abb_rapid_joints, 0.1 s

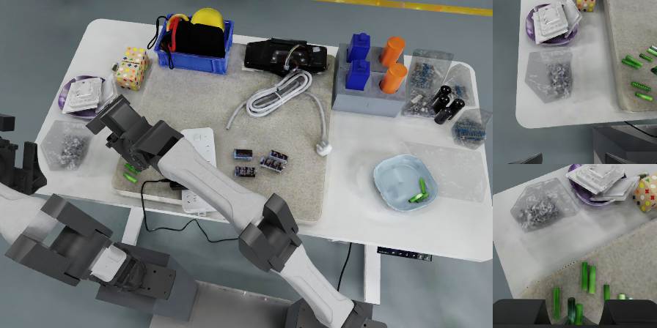R joints 65 140 141 -51 0 0, 246 283 95, 27 58 -77, 91 -42 1, 13. L joints 75 80 83 -85 33 72, 115 467 173, 56 -1 -83, 1 -100 1, 73. Camera -59 -45 873, 41 10 -91, 23 -97 0
T_ROB_R: MoveAbsJ [65.0,139.6,140.8,-51.5,0.4,-0.2], vmax, fine, tool0;
T_ROB_R: g_MoveTo 13.5;
T_ROB_L: MoveAbsJ [75.4,79.8,83.4,-84.5,33.2,72.3], vmax, fine, tool0;
T_ROB_L: g_MoveTo 73.4;

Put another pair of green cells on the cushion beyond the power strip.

T_ROB_R: MoveAbsJ [65.3,142.4,140.0,-48.6,0.5,0.1], vmax, fine, tool0;
T_ROB_R: g_MoveTo 0.0;
